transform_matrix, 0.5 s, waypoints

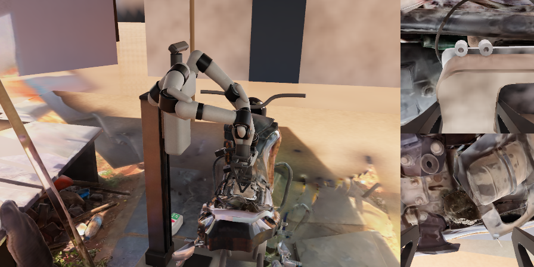R 435 -363 1021, 0 -17 -99, 0 99 -17, 89. L 394 -75 810, -13 -3 -99, -14 99 -1, 48. Base. Camera 664 -1638 1674, -28 90 -34, 95 30 0
right matrix: -1.000 -0.004 -0.002 0.435 -0.004 0.985 -0.171 -0.363 0.002 -0.171 -0.985 1.021; gripper: 0.089
left matrix: -0.981 -0.145 -0.127 0.394 -0.142 0.989 -0.031 -0.075 0.131 -0.013 -0.991 0.810; gripper: 0.048
base: 0.000 0.000 0.000

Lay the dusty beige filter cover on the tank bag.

right matrix: -1.000 0.002 -0.001 0.436 0.002 0.985 -0.173 -0.363 0.001 -0.173 -0.985 1.021
left matrix: -0.982 -0.148 -0.118 0.405 -0.143 0.989 -0.046 -0.089 0.124 -0.028 -0.992 0.844; gripper: 0.034
